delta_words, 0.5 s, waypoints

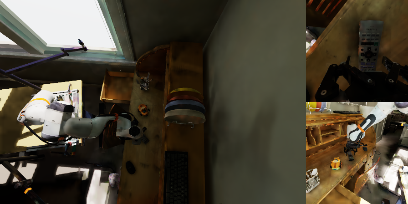R -119 1256 69, 0 100 -1, 77 0 64, 84. Camera 1270, 0 96 28, 100 0 0

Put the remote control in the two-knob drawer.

R right 2 down 1 tipaway 0 close 1
